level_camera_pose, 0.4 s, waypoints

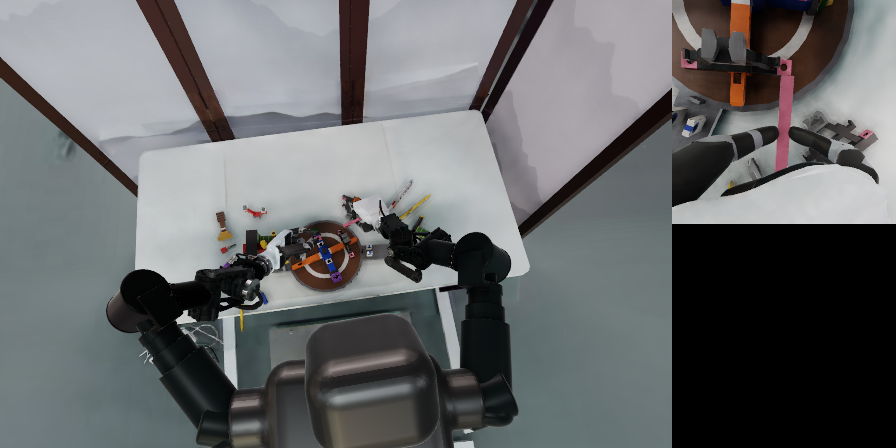R 42 1169 460, -32 94 -7, -48 -10 87, 8, tips -28 137 180, -34 163 189, -34 130 137, -57 133 135, -75 133 133. L -69 1029 360, 95 -6 30, -23 52 82, 24, tips 47 129 181, 54 169 189, 48 129 136, 70 130 131, 89 132 128. Camera 1244, -1 93 36, 100 2 0
R511792365468594493452490587008t500500500i500500500m500500500r500500500l500500500 L483757340595494530477552582024t500500500i500500500m500500500r500500500l500500500

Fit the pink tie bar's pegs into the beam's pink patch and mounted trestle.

R506787367468595495454490588000 L483757340595494530477552582027
